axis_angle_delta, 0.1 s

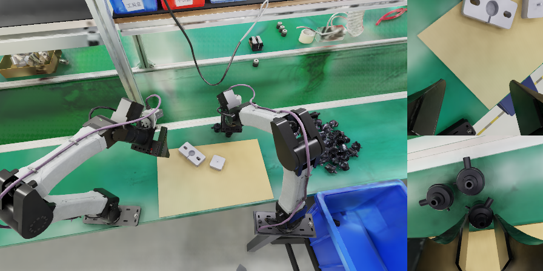R 378 -119 44, 53 2 -85, 3 -100 -1, 33. L 203 152 140, 32 -48 -82, -39 -85 35, 86. Camera -182 -41 840, 55 4 -83, 5 -100 -1

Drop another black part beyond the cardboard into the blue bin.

right position: -0.2 0.0 -1.7; rotation: -0.24 0.97 0.00 1.5; gripper: 1.2
left position: 0.0 0.0 0.0; gripper: 8.7
